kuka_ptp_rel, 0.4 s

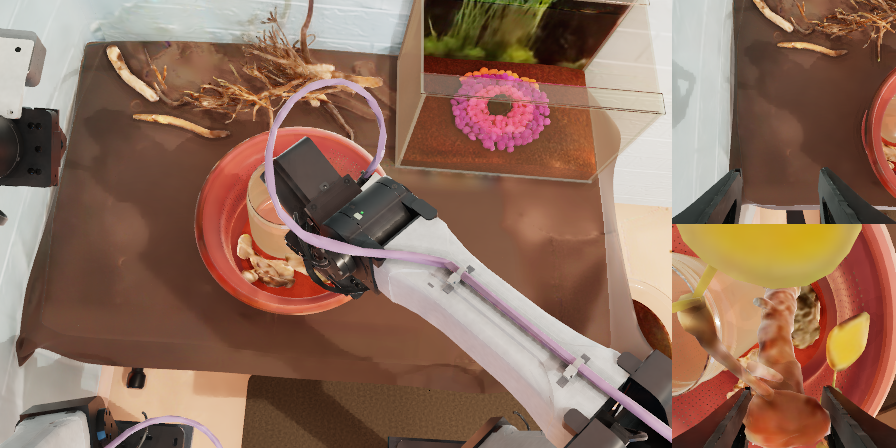R joints 45 86 66 -56 9 79, 240 -29 157, 27 6 -96, -55 -81 -21, 36. L joints 12 71 83 -73 7 10, 277 270 304, 50 -1 -87, 0 -100 1, 39. Camera -3 2 870, 36 -5 -93, 5 -100 7

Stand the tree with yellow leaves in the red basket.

R: PTP_REL {A1 0.15, A2 -0.07, A3 -0.08, A4 0.16, A5 0.23, A6 0.21}
R: GRIP(0.0)
L: GRIP(39.6)
